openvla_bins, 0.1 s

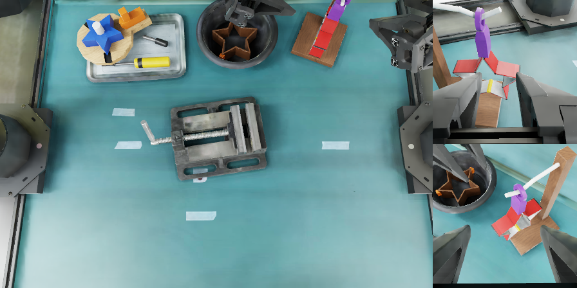R 256 -188 453, -43 -52 74, 84 -54 11, 60. L 134 -255 563, 93 31 22, -27 94 -21, 31. Camera 674, -2 -23 -97

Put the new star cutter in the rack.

128 128 128 128 128 128 200 118 133 122 128 128 128 107
